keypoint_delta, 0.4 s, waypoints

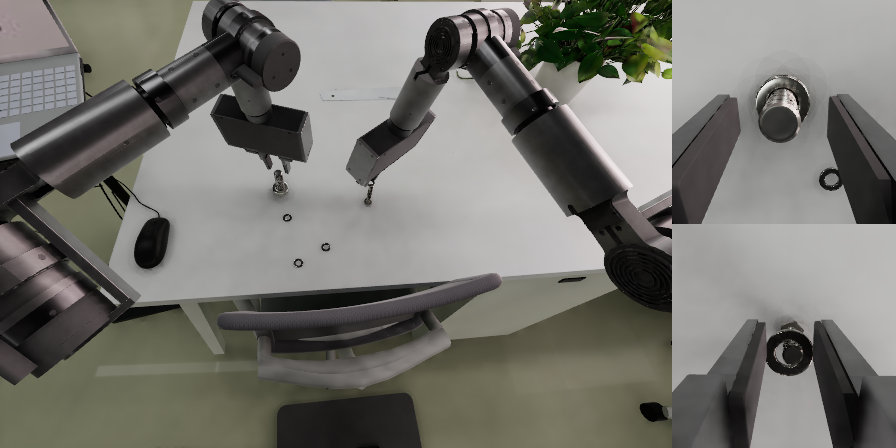R 92 479 411, -16 98 15, 72 1 69, 18. L -97 475 433, 6 98 20, 97 -1 -26, 32. Camera 560, 4 85 53, 100 -5 0

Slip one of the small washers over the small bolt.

R500502499504500503497500498 L504473460496499502505499500
